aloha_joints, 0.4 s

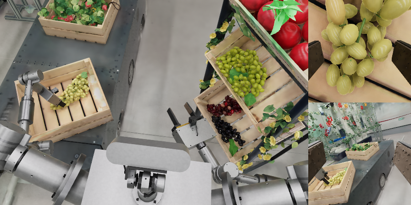R joints 115 -76 -147 -127 -51 53 97, 335 -63 423, 82 57 8, 56 -77 -30, 77. L joints 61 96 -126 -62 -15 82 49, 504 612 56, 20 -18 -96, -53 -85 5, 78. Camera -155 -25 1313, 49 6 -87, 13 -99 0
[1.063, 1.680, -2.192, -1.075, -0.270, 1.434, 0.849, 1.00, 2.007, -1.330, -2.562, -2.222, -0.890, 0.919, 1.692, 0.99]

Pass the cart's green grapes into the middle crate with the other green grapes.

[1.058, 1.682, -2.195, -1.045, -0.269, 1.407, 0.855, 1.00, 2.007, -1.331, -2.558, -2.224, -0.891, 0.921, 1.692, 1.00]
